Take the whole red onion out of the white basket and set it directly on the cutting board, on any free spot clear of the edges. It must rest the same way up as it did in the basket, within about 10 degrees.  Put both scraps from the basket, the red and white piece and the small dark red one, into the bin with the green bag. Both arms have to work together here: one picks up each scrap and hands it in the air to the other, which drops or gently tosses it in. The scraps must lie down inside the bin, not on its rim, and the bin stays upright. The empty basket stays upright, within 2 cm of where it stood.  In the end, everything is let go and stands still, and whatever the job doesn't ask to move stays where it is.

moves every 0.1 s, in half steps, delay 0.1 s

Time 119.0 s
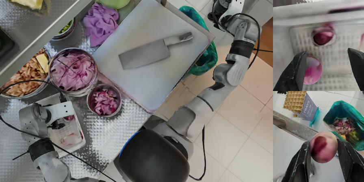C577 R575691375484571569590539481032e571657304 L432707278516598508535502406053e449658234

R510508496496502496490
R510508496
R507506496
R506504497
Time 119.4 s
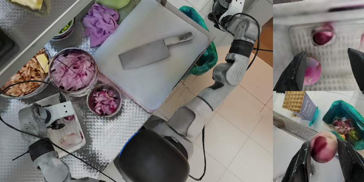C577 R575692375485571568590538480032e571657305 L432708278517598508535501406053e449658234

hold
hold
hold
hold
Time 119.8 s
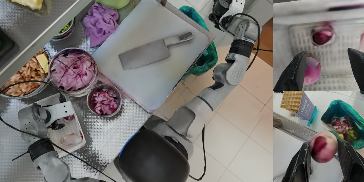C577 R576692375486572568590537479032e571657304 L432708278517598508535501406053e449658234

hold
R509500505506504497490 L503512503
R519500512513508493490 L506524506500496500500
R537496527525518488490 L509538508
R550492537535524481490 L511548505499494499500
R559488545541530478490 L507540504
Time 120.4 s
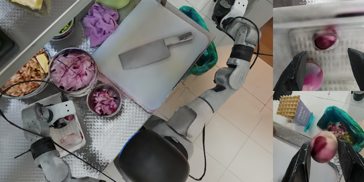C577 R581694377495567574591534475032e574662302 L433711279517598509537502407053e449659234

R562484548543532475490 L504530501
R569486547543532472490 L503516500
R572488544542532471490 L500510497
R567488539538530472490 L500506497
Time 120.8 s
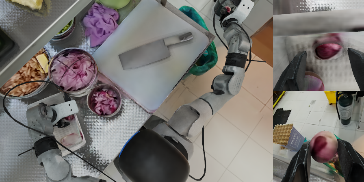C577 R592693385517547587589531466032e575671300 L434715280517598509538502408053e449661235

R564492534535530475490 L498506496
R554498521525524480490 L498506496
R541498512517518483490 L498506496e502492504
R524498504507508487490 L500504497e502490504
